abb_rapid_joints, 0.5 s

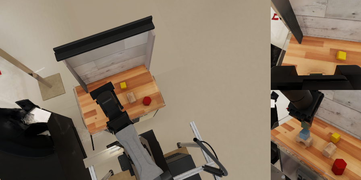R joints 11 60 32 -21 1 2, 257 47 95, 65 10 -75, 15 -99 -1, 25. Camera 56 1 975, 25 -9 -96, -36 -93 0
MoveAbsJ [10.7,60.5,32.3,-20.7,1.2,1.8], vmax, fine, tool0;
g_MoveTo 25.4;

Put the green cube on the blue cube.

MoveAbsJ [10.7,60.5,30.8,-21.1,1.9,2.1], vmax, fine, tool0;
g_MoveTo 0.0;
